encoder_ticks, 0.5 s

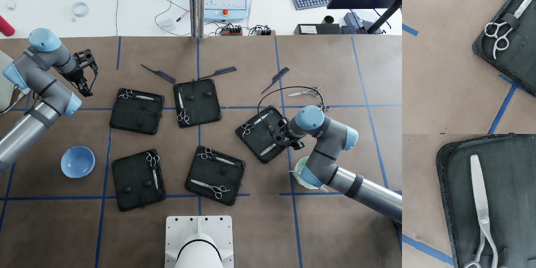R joints 38 -80 101 -75 109 -56, 434 -388 29, 6 -10 -99, 90 44 1, 67. L joints -62 -119 -75 -103 -129 25, 654 467 111, 0 0 -100, -90 -43 0, 72. Camera 149 1 1041, 29 -1 -96, -3 -100 1
2475,1138,3192,1191,3285,1414,67,1342,696,1197,874,586,2336,72

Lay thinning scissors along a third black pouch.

2490,1133,3245,1136,3292,1399,67,1342,696,1197,874,586,2336,72
